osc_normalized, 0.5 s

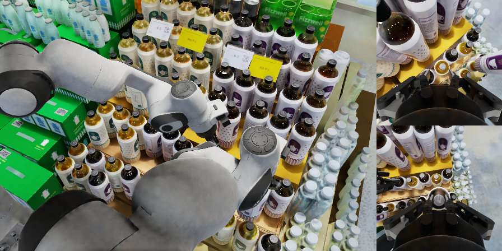R 420 -383 210, 34 -6 -94, -18 -98 0, 28. L 542 -192 129, 27 -25 -93, -68 -74 0, 52. Camera -91 -405 996, 58 30 -76, 46 -89 1

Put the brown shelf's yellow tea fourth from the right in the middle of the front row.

[0.000, 0.000, 0.000, 0.000, 0.000, 0.000, 0.99, -0.032, -0.020, -0.139, 0.024, 0.028, -0.008, -0.23]
